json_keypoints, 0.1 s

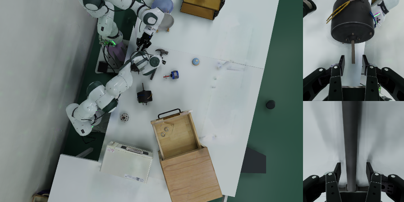R 455 250 18, 4 34 -94, -99 13 0, 49. L 286 270 92, -30 -75 -59, -74 -20 64, 40. Camera 503 -193 1554, -1 5 -100, 97 25 0
{"right": {"points": [449.4, 209.1, 130.9, 488.6, 245.1, 18.0, 420.7, 254.3, 18.1]}, "left": {"points": [322.0, 360.1, 162.3, 263.6, 264.0, 111.1, 307.7, 276.1, 72.8]}}

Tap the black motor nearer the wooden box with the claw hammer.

{"right": {"points": [452.1, 211.9, 126.0, 489.4, 248.1, 13.3, 426.3, 256.6, 13.1]}, "left": {"points": [321.8, 360.1, 162.3, 263.1, 263.8, 111.3, 307.7, 276.1, 72.6]}}
